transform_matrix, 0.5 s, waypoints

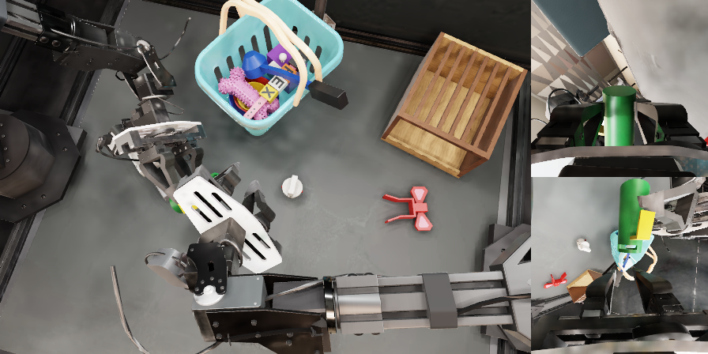R 24 40 195, 75 12 -65, 38 73 57, 39. L -8 120 143, -79 -55 -28, 53 -37 -76, 38. Camera -115 -29 700, 28 8 -96, 24 -97 -1
right matrix: -0.547 0.379 0.746 0.024 0.674 0.729 0.123 0.040 -0.497 0.571 -0.654 0.195; gripper: 0.039
left matrix: -0.314 0.528 -0.790 -0.008 0.749 -0.374 -0.547 0.120 -0.584 -0.763 -0.278 0.143; gripper: 0.038

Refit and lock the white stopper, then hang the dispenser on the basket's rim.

right matrix: -0.920 0.244 0.307 0.066 0.257 0.966 0.000 -0.012 -0.296 0.079 -0.952 0.174; gripper: 0.034
left matrix: -0.314 0.528 -0.789 -0.008 0.749 -0.373 -0.548 0.120 -0.584 -0.763 -0.278 0.143; gripper: 0.000
